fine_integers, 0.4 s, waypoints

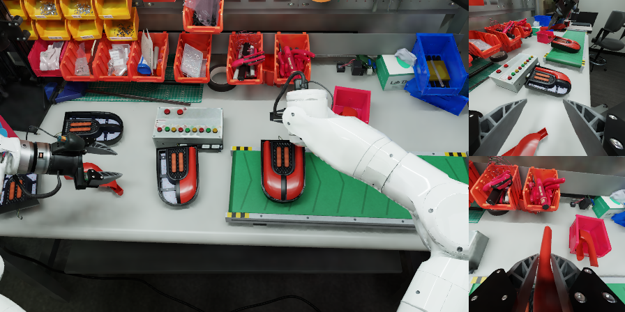R 659 -163 146, 65 -8 -76, -5 -100 6, 20. L 535 302 137, 24 -77 -59, -96 -29 -1, 59. Camera -9 -12 965, 56 2 -83, -2 -100 -4
65895,-16316,14574,28755,-432,10630,1953,53533,30224,13712,19255,-14345,9883,5930

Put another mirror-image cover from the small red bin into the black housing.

64132,-9602,14472,29015,-147,11712,428,53501,30240,13625,19255,-14362,9851,6028
